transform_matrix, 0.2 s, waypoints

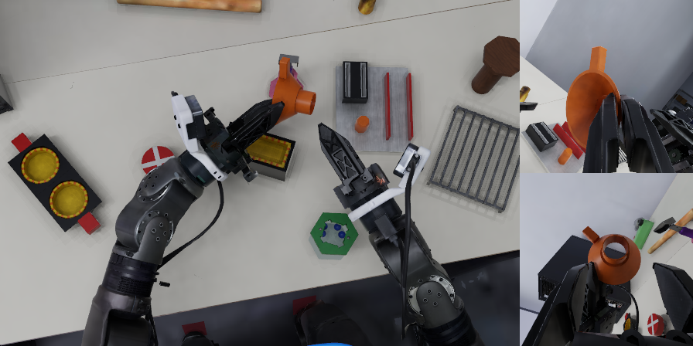R 321 -100 189, 94 34 9, 19 -28 -94, 51. L 361 -39 210, 40 -88 27, -79 -18 58, 5. Camera 77 36 958, 26 -5 -96, -20 -98 0
right matrix: 0.296 0.190 0.936 0.321 -0.899 -0.277 0.340 -0.100 0.324 -0.942 0.088 0.189; gripper: 0.051
left matrix: 0.463 -0.792 0.398 0.361 0.446 -0.180 -0.876 -0.039 0.766 0.583 0.270 0.210; gripper: 0.005

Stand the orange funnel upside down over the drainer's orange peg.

right matrix: 0.295 0.188 0.937 0.328 -0.899 -0.278 0.339 -0.097 0.324 -0.942 0.087 0.190; gripper: 0.052
left matrix: 0.464 -0.791 0.398 0.361 0.445 -0.180 -0.877 -0.039 0.766 0.584 0.268 0.209; gripper: 0.000
